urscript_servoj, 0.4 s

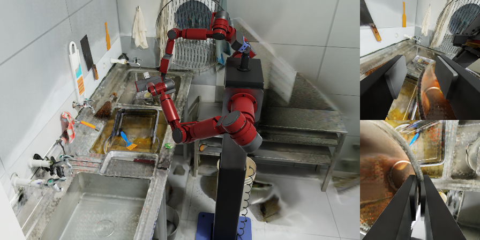R joints 45 116 60 59 51 76 -10, 466 -182 459, 20 17 -96, 1 -99 -17, 4. L joints -140 -113 131 -75 -40 51 4, 539 -88 499, 33 -91 -25, -91 -37 18, 40. Camera 110 1553 1364, 12 -82 -56, -99 -14 0
servoj([0.7799, 2.0301, 1.0486, 1.0357, 0.8821, 1.3228, -0.1771]) # right
rq_move(242) # right
servoj([-2.4470, -1.9763, 2.2932, -1.3150, -0.6953, 0.8828, 0.0702]) # left
rq_move(123) # left

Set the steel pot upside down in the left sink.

servoj([0.7844, 2.0075, 1.0286, 0.9512, 0.8690, 1.3861, -0.1387]) # right
rq_move(255) # right
rq_move(126) # left
